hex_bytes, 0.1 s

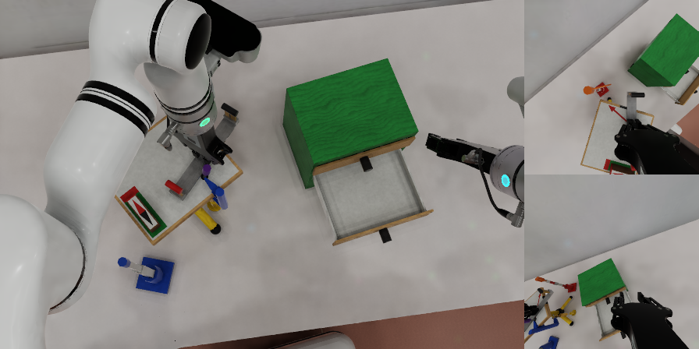R 257 702 233, -18 85 49, 96 26 -9, 37. L -82 724 228, 0 100 -1, 84 0 -55, 12. Camera 935, 0 97 26, 100 0 0

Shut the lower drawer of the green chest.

80080080080080080061F8088027F9800800800FFF
